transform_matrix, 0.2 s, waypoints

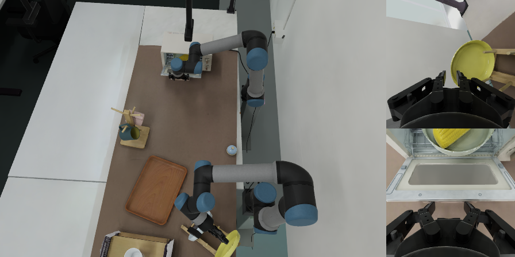R 538 -371 96, 0 -31 -95, -100 1 -1, 69. L 224 676 281, -72 48 -51, 43 -28 -86, 27. Camera 365 797 1663, 3 -45 -89, -100 -7 1
right matrix: -0.012 -1.000 0.002 0.538 -0.949 0.011 -0.314 -0.371 0.314 -0.006 -0.949 0.096; gripper: 0.069
left matrix: 0.553 0.425 -0.716 0.224 0.833 -0.283 0.475 0.676 -0.001 -0.860 -0.511 0.281; gripper: 0.027

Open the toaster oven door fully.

right matrix: -0.008 -1.000 -0.005 0.538 -0.865 0.009 -0.501 -0.359 0.501 0.000 -0.865 0.037
left matrix: 0.554 0.415 -0.722 0.224 0.833 -0.274 0.481 0.676 0.001 -0.868 -0.497 0.280
